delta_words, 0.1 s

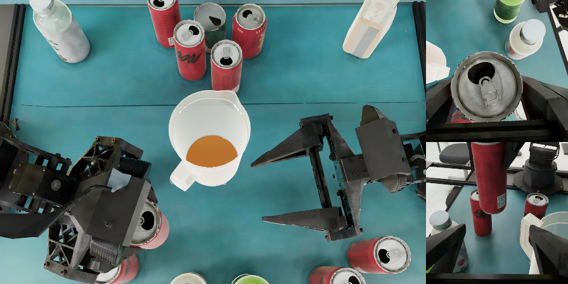R 61 531 92, -96 21 -16, -17 -1 99, 64. L -91 523 50, 52 84 -17, -30 -1 -96, 55. Camera 807, -1 96 28, 100 1 0

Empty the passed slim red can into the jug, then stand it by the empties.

R right 0 tipaway 0 open 1 L right 33 up 17 away 3 ccw 2 tipright 2 close 11
